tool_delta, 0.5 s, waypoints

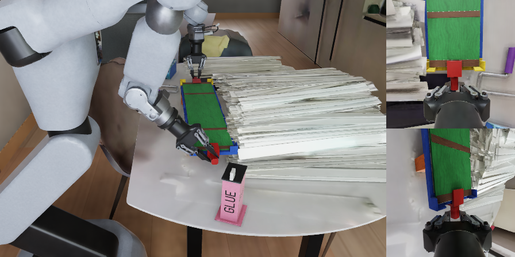R 63 551 823, 70 71 1, 71 -70 1, 22. L 17 549 1452, 0 100 0, -100 0 -9, 20. Camera 604, 0 48 88, 100 -1 0

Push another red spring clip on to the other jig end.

R506501499499501500486 L506500500500501501486
